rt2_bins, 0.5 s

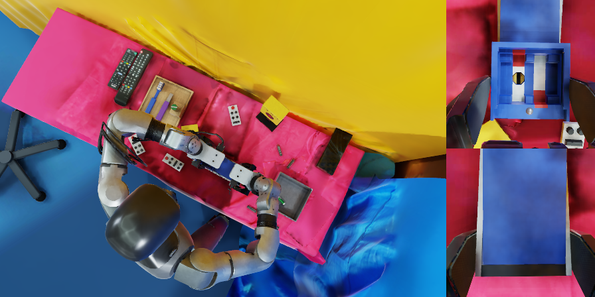R 263 -74 20, -10 60 -79, 99 17 0, 66. L 245 37 69, 6 -37 -93, -99 -16 0, 64. Camera 184 -74 1131, 11 8 -99, 62 -78 0

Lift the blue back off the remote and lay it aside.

0 128 128 128 128 128 128 175 126 137 134 128 128 127 184
